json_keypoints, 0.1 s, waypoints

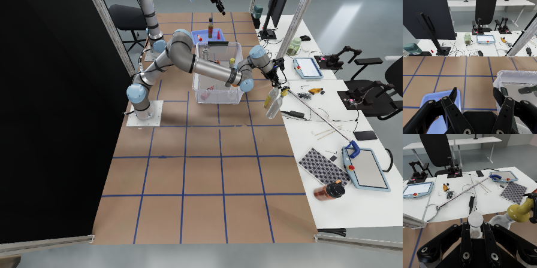R 945 -310 218, 70 -12 -71, -16 -99 0, 26. L 617 422 334, 64 1 -76, 1 -100 0, 88. Camera 436 -1116 995, -1 49 -87, 100 0 -1
{"right": {"points": [861.7, -295.8, 303.0, 949.1, -286.9, 218.0, 941.6, -332.4, 218.1]}, "left": {"points": [539.9, 421.2, 426.2, 617.6, 368.2, 334.3, 616.7, 475.8, 334.5]}}

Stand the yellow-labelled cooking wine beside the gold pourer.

{"right": {"points": [861.8, -295.9, 303.1, 950.6, -277.5, 218.0, 940.1, -341.8, 218.1]}, "left": {"points": [539.6, 421.2, 426.7, 617.2, 367.8, 335.0, 616.7, 475.4, 335.0]}}
